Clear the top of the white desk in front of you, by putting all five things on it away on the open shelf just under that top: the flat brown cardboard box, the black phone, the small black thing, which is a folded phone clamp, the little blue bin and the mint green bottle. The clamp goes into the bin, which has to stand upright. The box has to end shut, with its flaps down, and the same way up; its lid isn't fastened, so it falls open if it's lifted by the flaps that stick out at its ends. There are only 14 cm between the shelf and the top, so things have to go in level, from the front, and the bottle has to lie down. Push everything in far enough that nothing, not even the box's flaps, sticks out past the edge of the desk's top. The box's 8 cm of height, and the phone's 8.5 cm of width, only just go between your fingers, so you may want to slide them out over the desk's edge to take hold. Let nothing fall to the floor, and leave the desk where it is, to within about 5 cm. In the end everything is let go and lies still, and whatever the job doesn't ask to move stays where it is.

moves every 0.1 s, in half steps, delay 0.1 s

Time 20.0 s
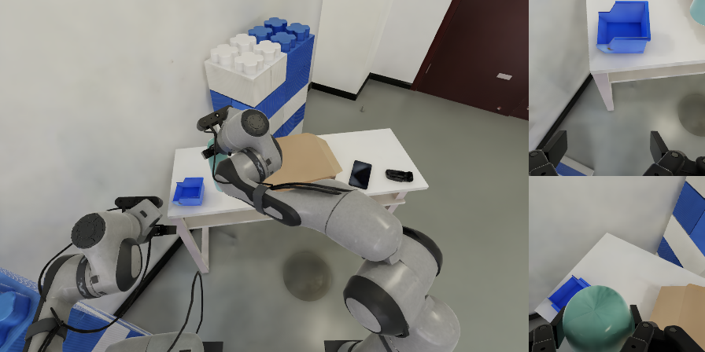C550 R452661416456575550575501566066e559624294 L409693354499589546600500502088e430645205

R498504499
R498504499
hold
hold
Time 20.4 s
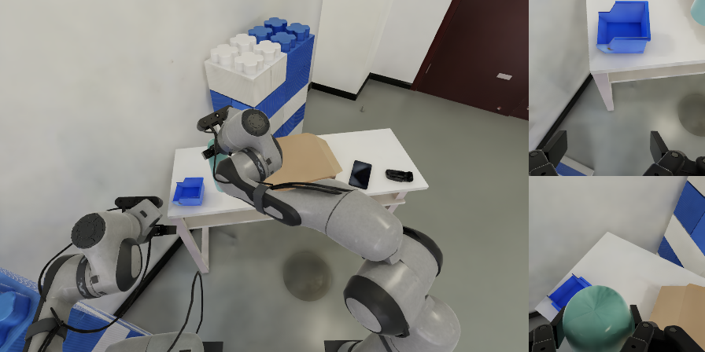C550 R452662416456575549575501567066e559624294 L409693354499589546600500502088e430645205

hold
hold
hold
R528496493499508504490
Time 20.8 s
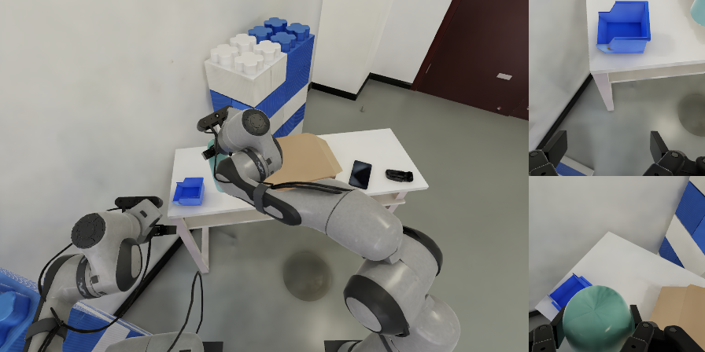C550 R452662416455575549574500567066e560624294 L409693354499589546600500502088e430645205

R557494484495516509490
R583492477493524512490
R603488467491530514490
R612488460490534516490
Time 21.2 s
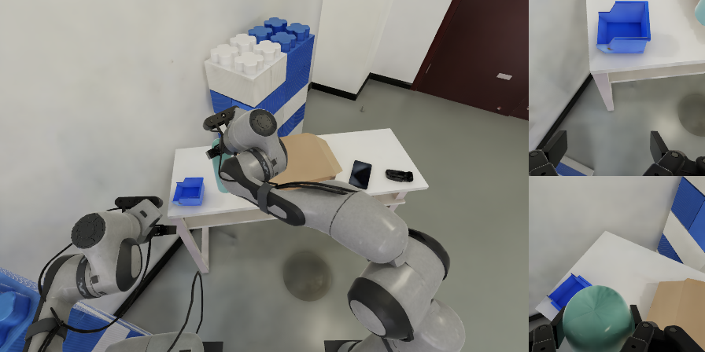C550 R458662416455575549577505563066e562623291 L409693354499589546600500502088e430645205

R595490460493528512490
R595492460493528514490
R598494459491530514490
R604494459489532517490
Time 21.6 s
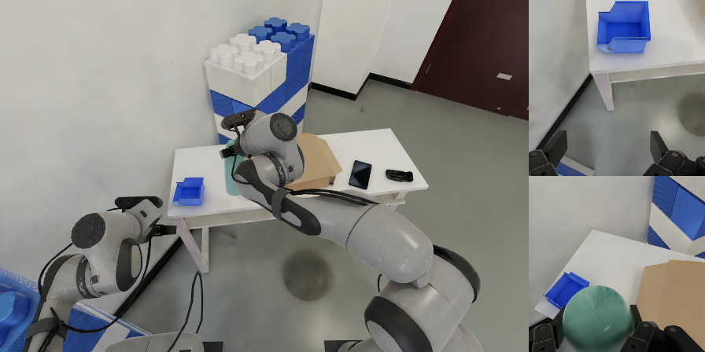C550 R470660412456574551583512554066e567620282 L409693354499589546600500502088e430645205

R589494466491528514490
R591492465493530514490
R594494464490530516490
R601494462489534517490
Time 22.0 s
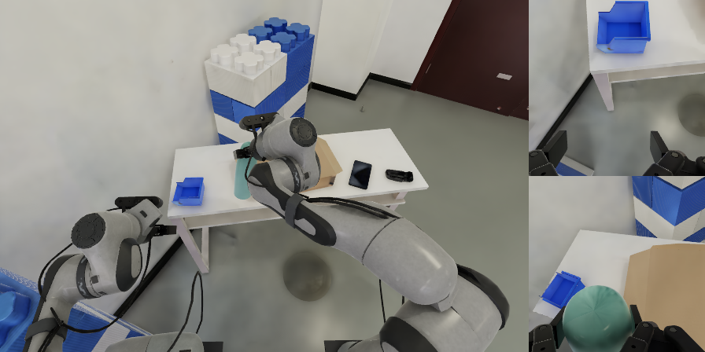C550 R482659409458574553588520542066e571618273 L409693354499589546600500502088e430645205

R584494469493528514490
R588496468493528514490
R591498467491530518490
R601500468489534519490
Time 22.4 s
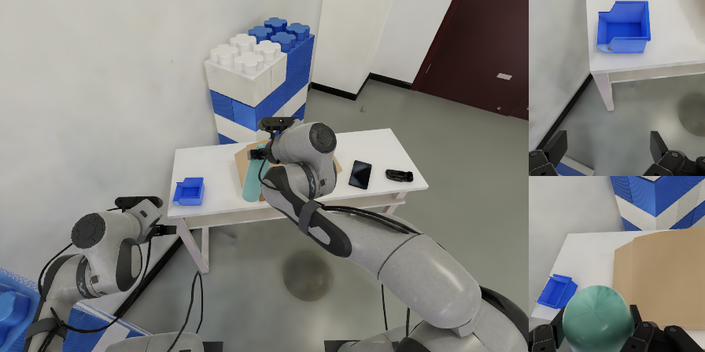C550 R494659406460573555591527531066e575618264 L409693354499589546600500502088e430645205

R580498474492526516490
R582500472492528516490
R583502471491530518490
R594504470489532519490
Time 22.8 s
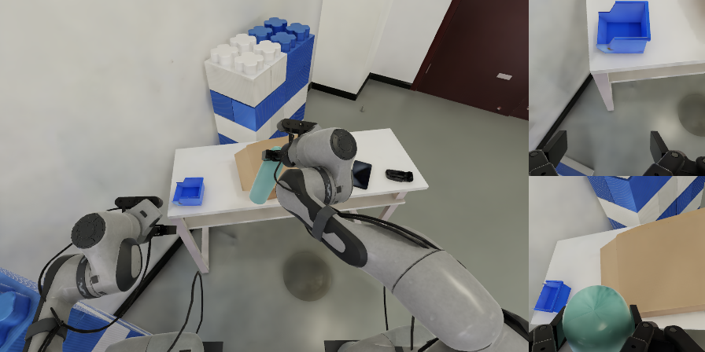C550 R505659403461573556592535518066e577618257 L409693354499589546600500502088e430645205

R604508472488534521490
R606510470487536523490
R603512469487536523490
R600516470487536523490
